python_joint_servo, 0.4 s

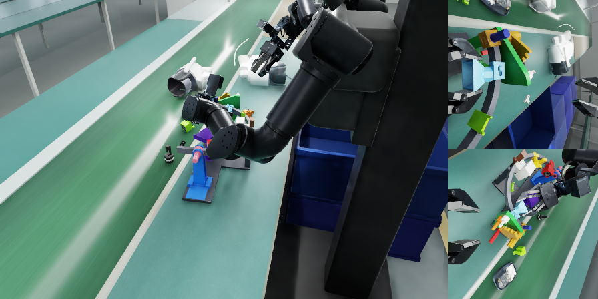R joints 67 -48 -56 -155 -46 51 28, 259 -298 272, 49 44 -75, 69 -72 3, 42. L joints -30 20 -58 -90 8 20 -57, 350 -126 151, -22 -83 -52, -97 25 0, 44. Camera 52 989 788, 21 -79 -57, -97 -26 0
right.servo_j([1.171, -0.840, -0.981, -2.706, -0.803, 0.882, 0.484])
right.gripper.move(0.042)
left.servo_j([-0.532, 0.341, -1.005, -1.577, 0.148, 0.351, -0.997])
left.gripper.move(0.044)

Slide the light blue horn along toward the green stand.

right.gripper.move(0.043)
left.servo_j([-0.527, 0.329, -0.995, -1.539, 0.158, 0.312, -0.995])
left.gripper.move(0.032)
